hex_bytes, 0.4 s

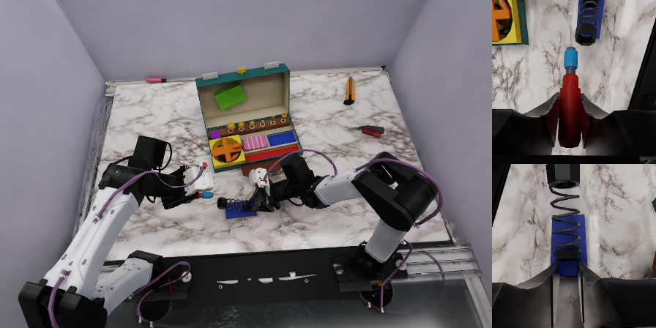R 6 860 327, -91 40 -13, -13 3 99, 22. L -170 745 312, 56 80 22, 20 13 -97, 26. Camera 890, -1 88 48, 100 2 0

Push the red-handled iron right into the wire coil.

8047FE8078027F97F4FFF80A80786B8187F9803FFF
